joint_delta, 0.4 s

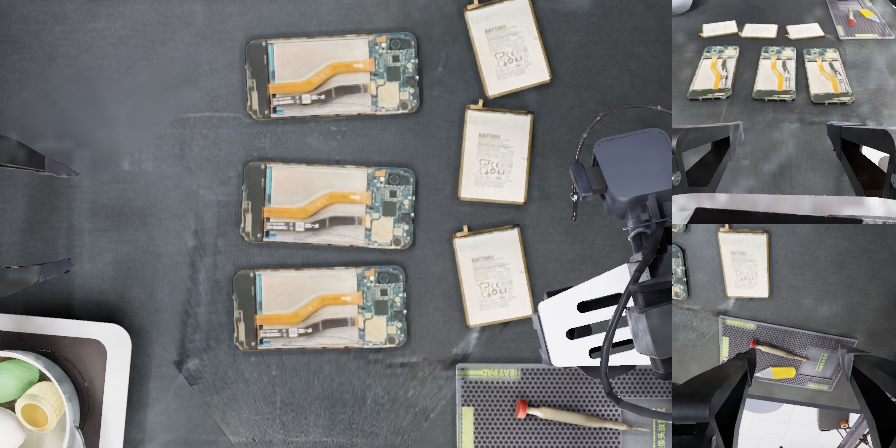R joints 16 -15 35 1 67 93, -76 -209 142, -2 4 -100, 22 -97 -4, 63. L joints -2 -42 83 -8 -12 10, -5 212 110, 0 -87 -50, -100 0 -1, 63. Camera -26 -17 865, 2 2 -100, 0 -100 -2

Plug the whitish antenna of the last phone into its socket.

R499483526502514499501 L500500500500500500501
